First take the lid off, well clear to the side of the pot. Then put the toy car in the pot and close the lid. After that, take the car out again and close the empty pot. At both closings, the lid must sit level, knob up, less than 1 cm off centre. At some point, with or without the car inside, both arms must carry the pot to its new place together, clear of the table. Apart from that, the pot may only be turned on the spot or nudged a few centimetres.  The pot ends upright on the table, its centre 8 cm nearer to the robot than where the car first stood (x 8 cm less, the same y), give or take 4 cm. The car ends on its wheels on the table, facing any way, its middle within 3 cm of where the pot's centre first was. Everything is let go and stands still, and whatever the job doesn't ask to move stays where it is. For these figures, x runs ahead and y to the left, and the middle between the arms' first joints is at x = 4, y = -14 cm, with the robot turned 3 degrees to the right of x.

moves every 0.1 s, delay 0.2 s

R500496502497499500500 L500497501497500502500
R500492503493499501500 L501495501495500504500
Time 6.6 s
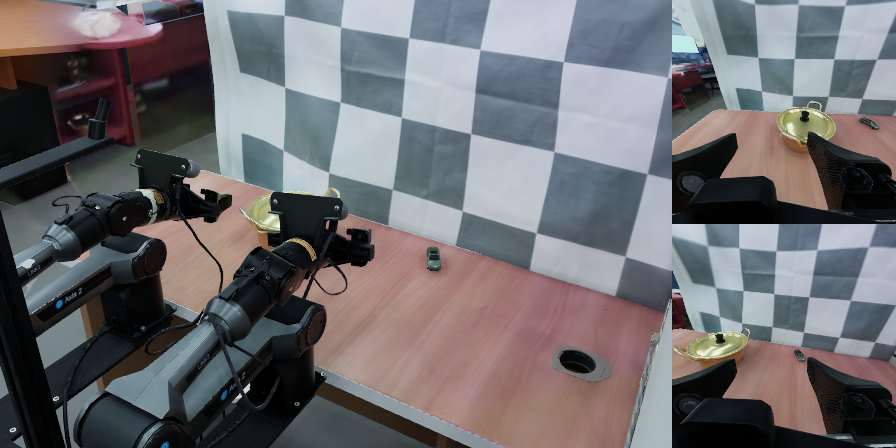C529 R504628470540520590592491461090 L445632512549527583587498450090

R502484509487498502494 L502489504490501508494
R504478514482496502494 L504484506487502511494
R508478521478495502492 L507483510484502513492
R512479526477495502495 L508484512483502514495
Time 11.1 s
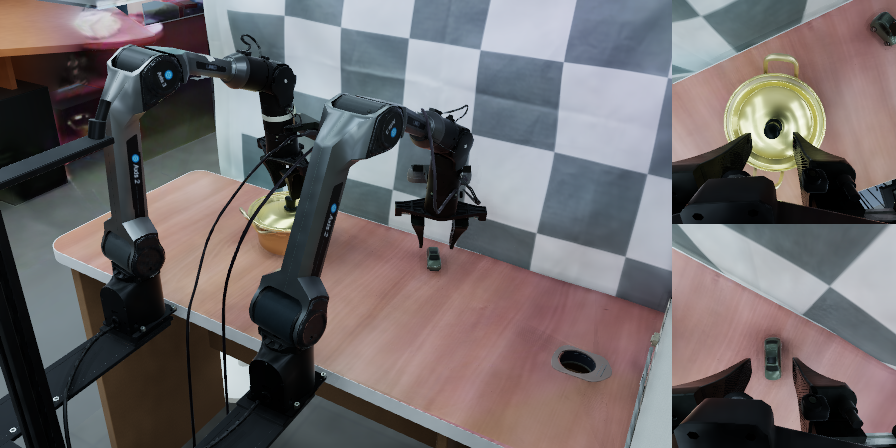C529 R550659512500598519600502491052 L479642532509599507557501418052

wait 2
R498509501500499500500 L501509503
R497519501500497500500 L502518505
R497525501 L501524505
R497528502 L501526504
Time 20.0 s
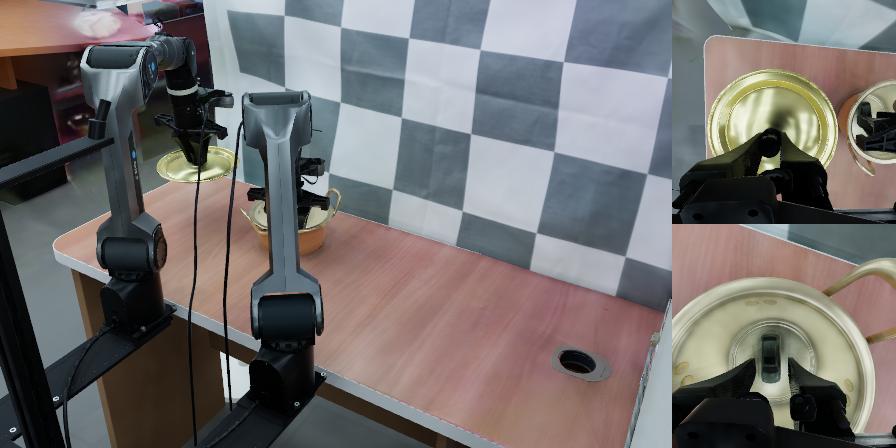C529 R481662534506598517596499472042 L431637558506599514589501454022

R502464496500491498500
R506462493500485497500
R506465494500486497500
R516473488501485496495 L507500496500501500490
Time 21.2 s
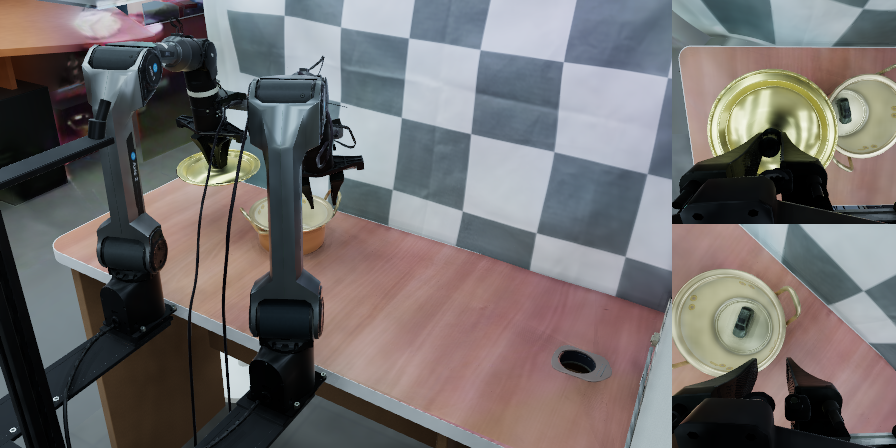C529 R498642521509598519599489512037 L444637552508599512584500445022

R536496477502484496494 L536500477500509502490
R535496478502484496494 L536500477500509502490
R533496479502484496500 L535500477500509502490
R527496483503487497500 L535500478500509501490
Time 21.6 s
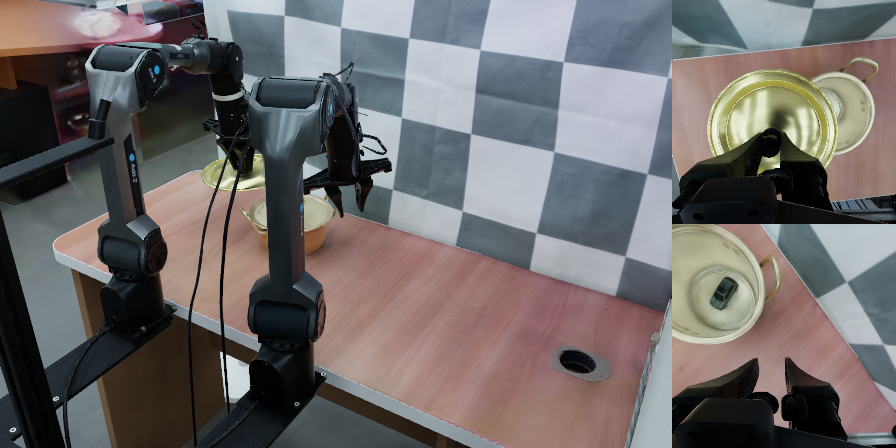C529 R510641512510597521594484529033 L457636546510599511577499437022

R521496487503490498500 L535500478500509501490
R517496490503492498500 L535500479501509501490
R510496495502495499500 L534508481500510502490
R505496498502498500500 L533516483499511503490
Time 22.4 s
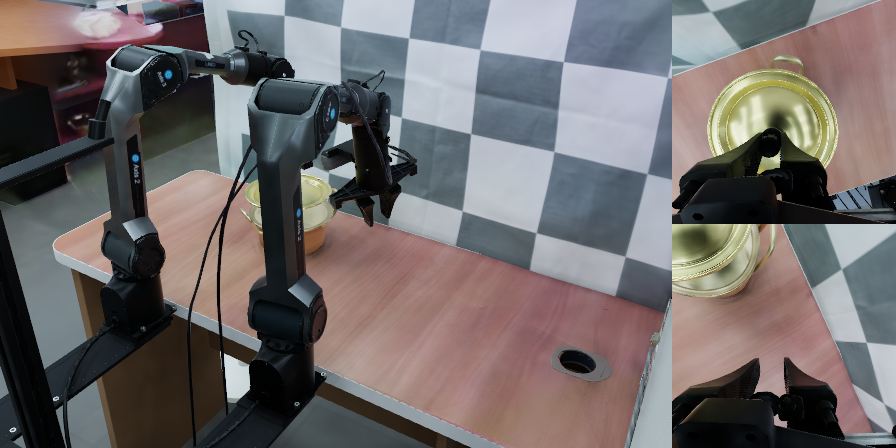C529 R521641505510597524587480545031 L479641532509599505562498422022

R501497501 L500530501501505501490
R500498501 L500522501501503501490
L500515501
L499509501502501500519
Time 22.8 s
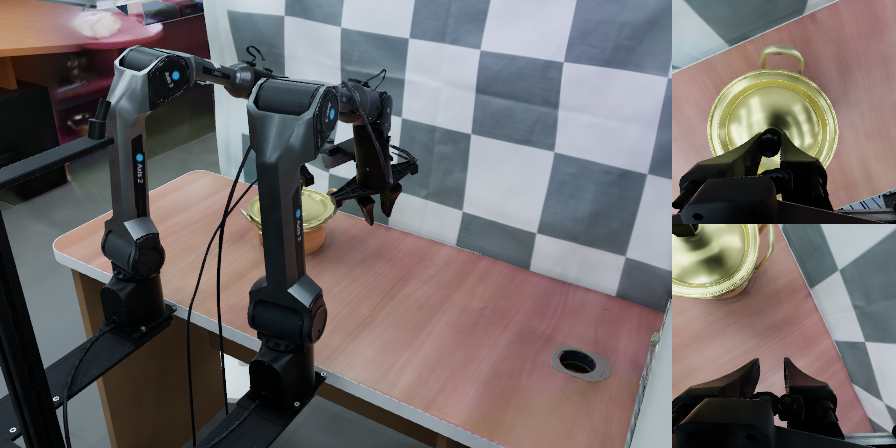C529 R521640505509596525587480544031 L480649532509599505558499418022

L499506501501501500519
L499505500501501501513
L498504500
L498504500
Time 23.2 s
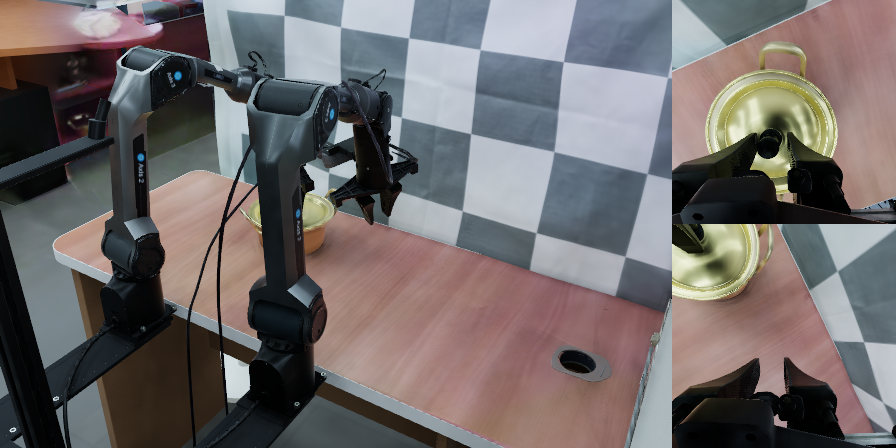C529 R521640506509596525587480544031 L480651532510599506558499418039

L498504500
L499503500
L499493500
L499484499500501500500
L491474495501504498514
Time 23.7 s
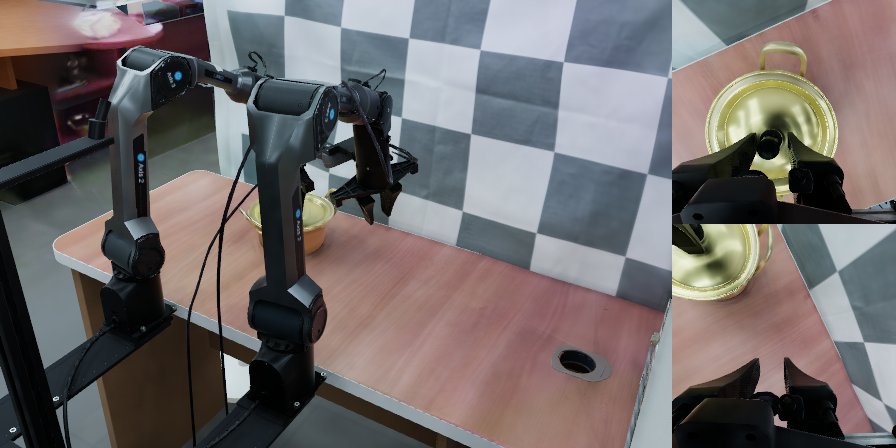C529 R521640506509596525587480544031 L480651533510599506557499418040

L483464491503506496514
R497500506 L471472487504506495520
R494500513 L463486481502506495513
R493500517 L465497480500505496507
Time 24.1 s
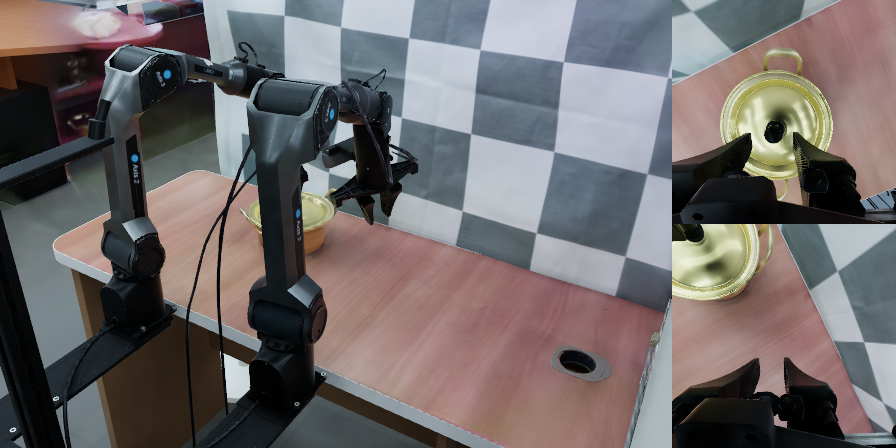C529 R521640506509596525587480544031 L477645532512599509553501415056

R489501526 L467499482501505495513
R485502533 L467498483503505494513
R485502533 L470498485503504494507
R483502534 L483497490502503495500
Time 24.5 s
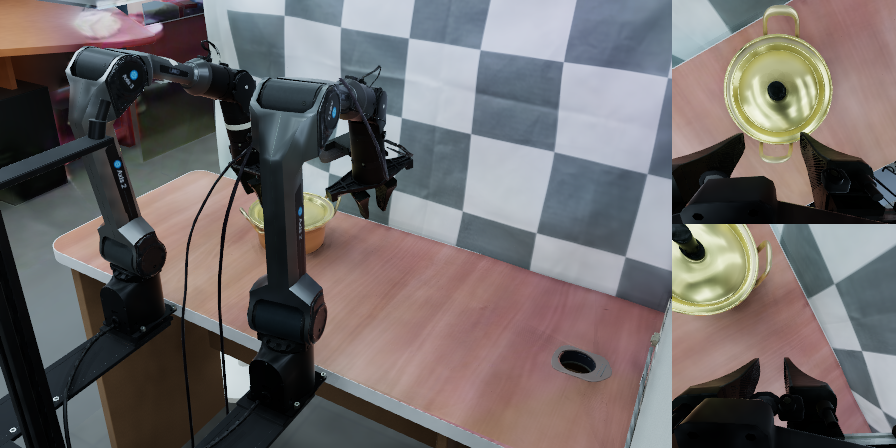C529 R518640512509596527588479544031 L464643526516598508548500413074

R482503535 L494496496502501497500
R483503533 L501496499
R483503534 L502496500
R483503534 L502497500
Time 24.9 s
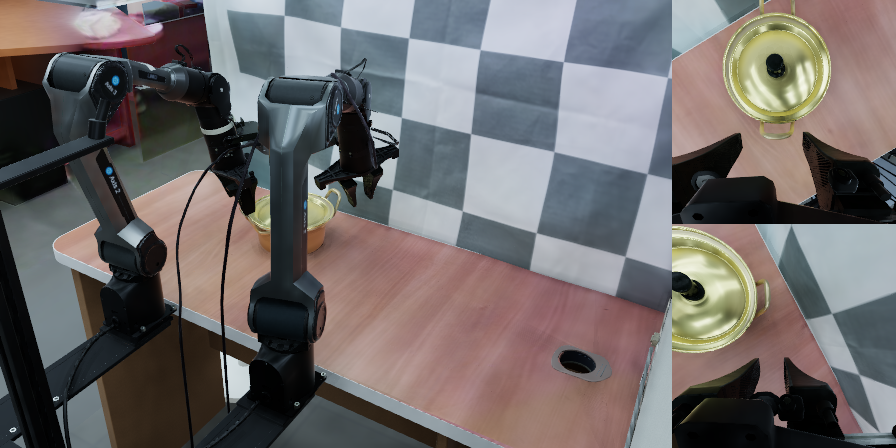C529 R513640524509596528587479544031 L458644523519598509545500411078

R484503532 L502496500
R488503521 L502497500
R491503516 L501498500
R492503515
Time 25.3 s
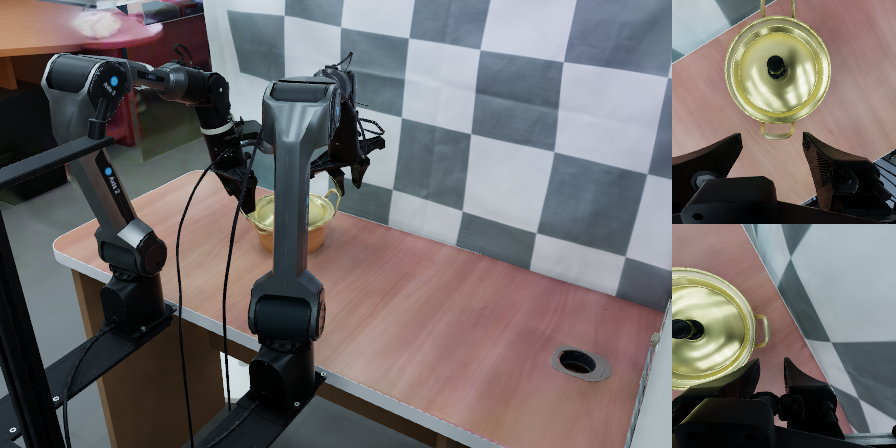C529 R508640536509596527587479544031 L458643523520597510545500411078

R492503515
R492503513
R494503510
R495503508
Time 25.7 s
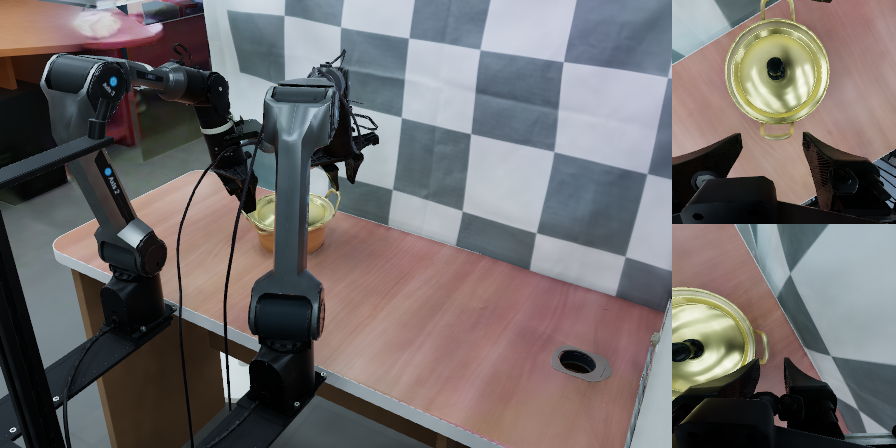C529 R506641541509596527588480544031 L458643523521597510546500411078

R495503507
R495503507
R495502507
R496502505
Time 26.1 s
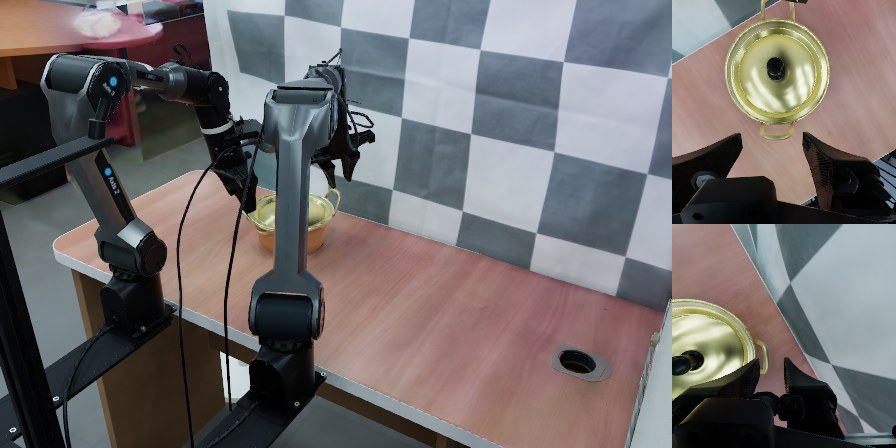C529 R504641544509596527588480544031 L458643523521597510546500411078

R498503502
R499503500
R499503499
R499502499
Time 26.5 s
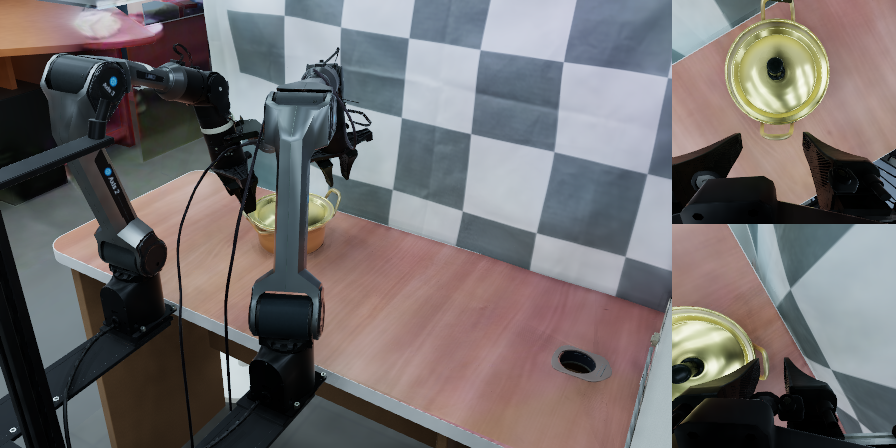C529 R503641546509596527588480544031 L458643523521597510546500411078

R499502499
R499502499
hold
hold
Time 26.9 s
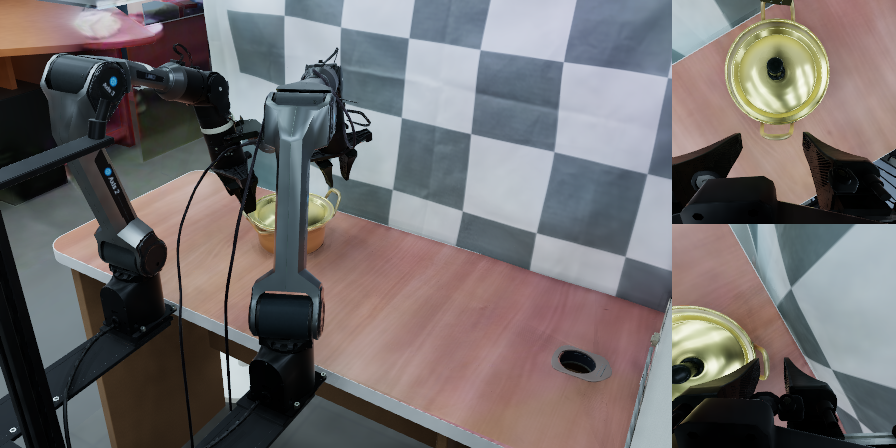C529 R503641546509596525588480544031 L458643523521597510546500411078

hold
hold
R500506498500501500492 L502508499500501500500
R501511496500501500492 L503514499500502500500
R501514495500502500500 L503517499500503500500
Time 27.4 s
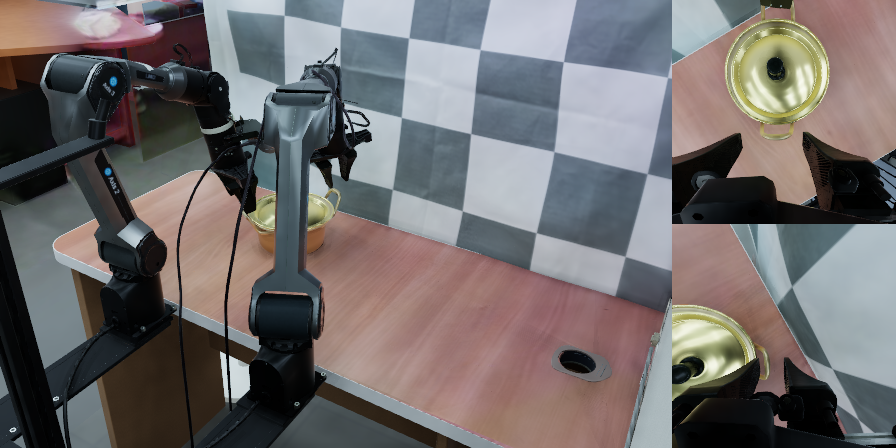C529 R503642546510596525588480544029 L458643523521597511546500411078

R501512497 L502519498
R501508500 L501518498
R501505502 L500516498
R500504502 L500515498
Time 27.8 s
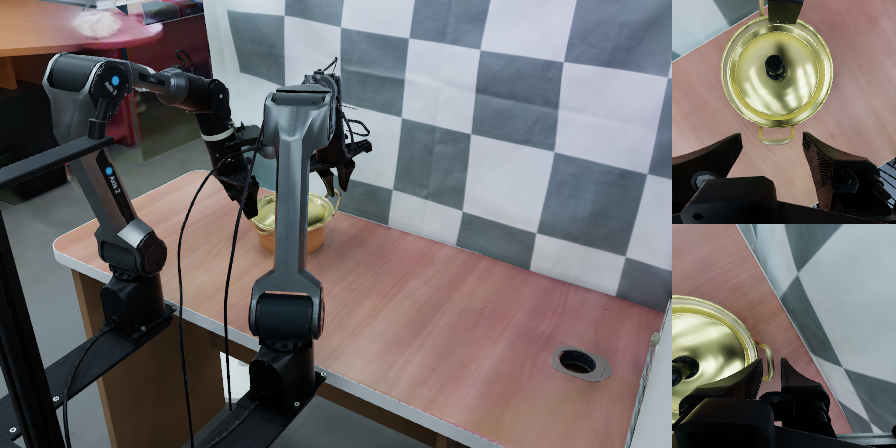C529 R503646544510597522588481543024 L459646523522597511545500411078

R500503502 L500513498
R500504501 L500513498
R500505501 L500513498
R500504501 L500511498499501501494
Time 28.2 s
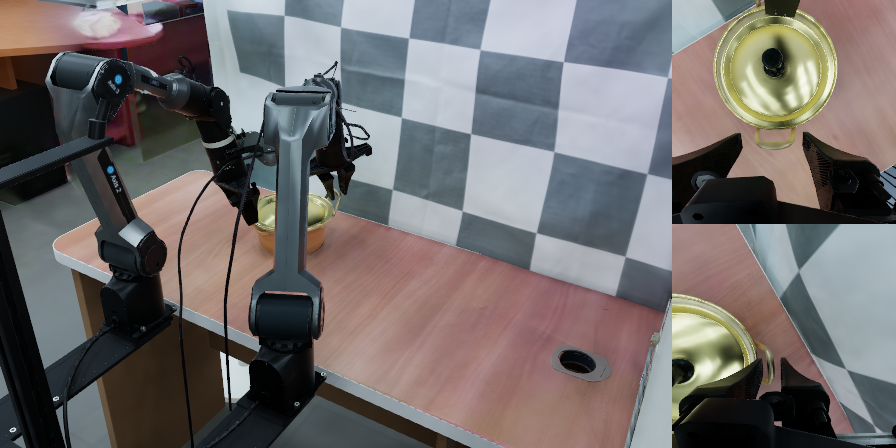C529 R503648544510597523588481542024 L459649523522597511545500411078

R500502501 L500508498499501501494
L500506498
L500506497
L500506497
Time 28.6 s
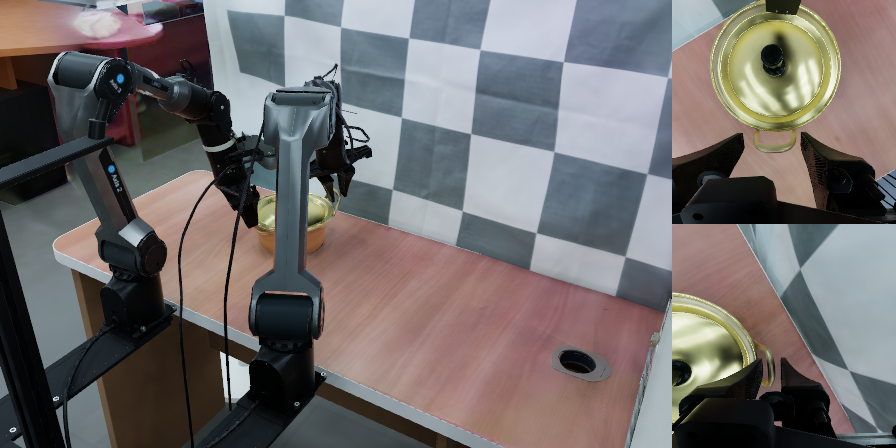C529 R503649544510597523588480542024 L459651523522597511545500411073

L499506497
R500500501501500500476 L499505498499501501468
R500499501501500500476 L499503499499501500468
R500499501501500500490 L500501500499501500481
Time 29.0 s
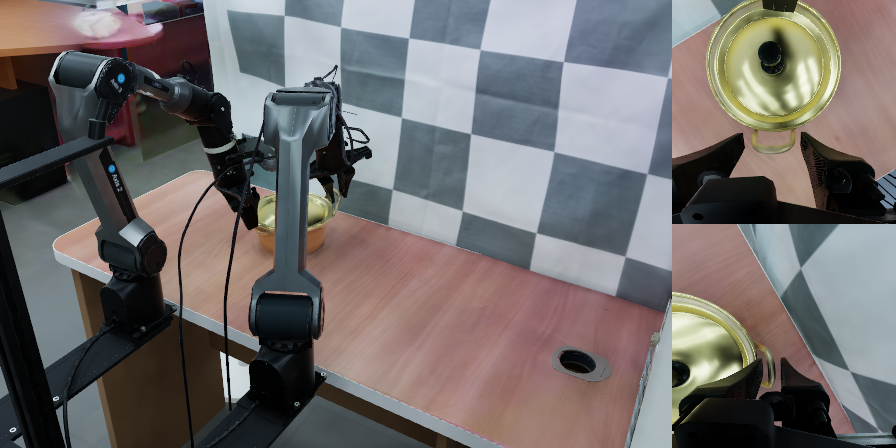C529 R503650544510597524588480542017 L459652523521597511545500411066

R500499501501501501493 L500501499499501500487
R499499501501501501493 L500501499499500500487
R499499501501501501494 L500500499499500500487
hold
